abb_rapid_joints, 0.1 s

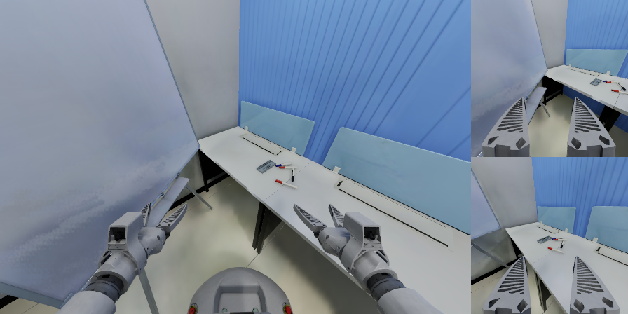R joints -128 4 9 -163 6 -16 6, 343 -262 222, 93 0 -36, -1 -100 -2, 119. L joints 129 -4 -9 -164 -4 16 -6, 344 266 232, 94 1 -35, 0 -100 -3, 119. Base. Camera 53 23 664, 81 -1 -59, -1 -100 0
T_ROB_R: MoveAbsJ [-128.4,4.1,8.6,-162.9,6.3,-15.8,6.2], vmax, fine, tool0;
T_ROB_R: g_MoveTo 118.8;
T_ROB_L: MoveAbsJ [128.9,-4.2,-9.1,-164.1,-4.2,15.7,-6.5], vmax, fine, tool0;
T_ROB_L: g_MoveTo 119.4;
Set_base [0.0,0.0,0.0];

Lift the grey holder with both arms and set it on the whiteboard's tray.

T_ROB_L: g_MoveTo 119.2;
Set_base [8.4,5.0,-0.4];
